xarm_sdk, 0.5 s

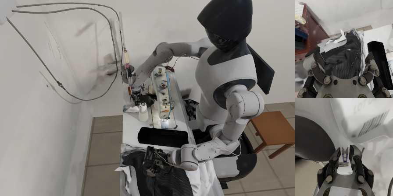R 492 -264 12, 0 -6 -100, 100 4 0, 27. L 455 351 225, 78 -21 -59, -27 -96 -1, 121. Camera 476 669 1108, -5 -65 -75, -100 9 -1
right.set_servo_cartesian([492.3, -263.8, 12.5, -180.0, 3.6, 92.1])
right.set_gripper_position(190)
left.set_servo_cartesian([455.3, 351.0, 225.5, -178.9, -53.7, -16.6])
left.set_gripper_position(850)

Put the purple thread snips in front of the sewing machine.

right.set_servo_cartesian([494.8, -291.3, 23.6, -180.4, 14.2, 91.8])
right.set_gripper_position(195)
